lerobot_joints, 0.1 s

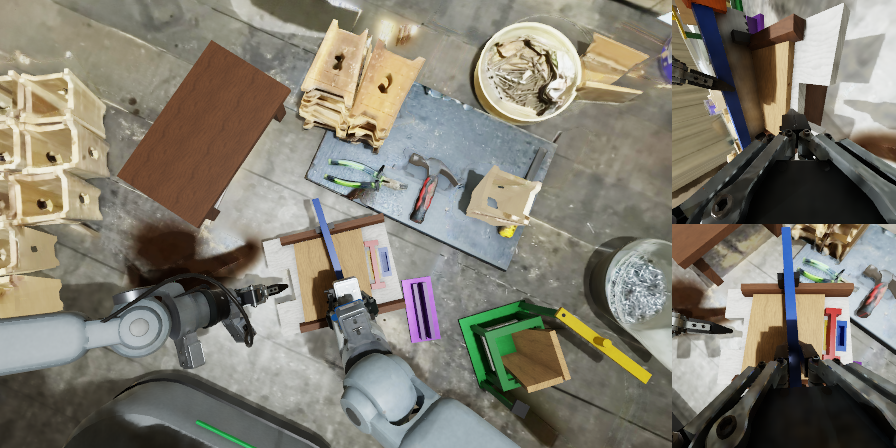R joints 10 46 -92 110 94 -18 32, 384 -72 186, 33 30 -90, 67 -74 0, 14. L joints 50 -38 39 -107 56 8 18, 331 38 147, 44 -56 -70, -42 56 -71, 0. Camera 423 -39 1003, 8 4 -100, 41 -91 0
{"right_j1.pos": 10.4, "right_j2.pos": 46.1, "right_j3.pos": -92.0, "right_j4.pos": 110.3, "right_j5.pos": 93.7, "right_j6.pos": -18.3, "right_j7.pos": 32.0, "right_grip.pos": 14, "left_j1.pos": 50.2, "left_j2.pos": -37.9, "left_j3.pos": 38.9, "left_j4.pos": -106.5, "left_j5.pos": 55.6, "left_j6.pos": 7.6, "left_j7.pos": 18.5, "left_grip.pos": 0}

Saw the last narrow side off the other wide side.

{"right_j1.pos": 9.5, "right_j2.pos": 44.1, "right_j3.pos": -92.3, "right_j4.pos": 111.7, "right_j5.pos": 91.9, "right_j6.pos": -18.1, "right_j7.pos": 32.0, "right_grip.pos": 0, "left_j1.pos": 50.2, "left_j2.pos": -37.9, "left_j3.pos": 38.9, "left_j4.pos": -106.5, "left_j5.pos": 55.6, "left_j6.pos": 7.6, "left_j7.pos": 18.5, "left_grip.pos": 0}
